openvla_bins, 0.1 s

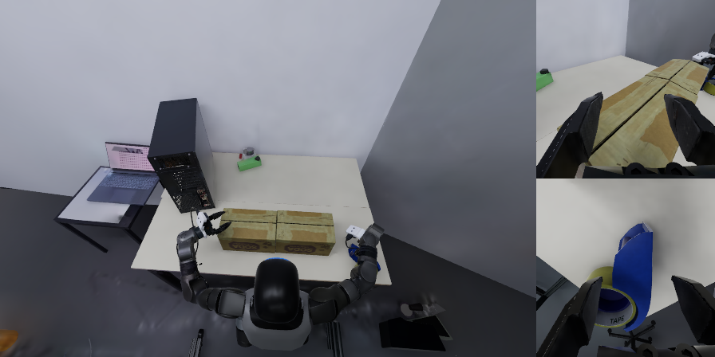R 419 321 991, 0 64 77, 68 -56 47, 64. L -181 169 926, 82 -42 39, 57 57 -59, 59. Camera 1055, -1 -64 -77

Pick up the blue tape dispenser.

128 128 128 128 128 128 196 128 128 128 128 128 128 182
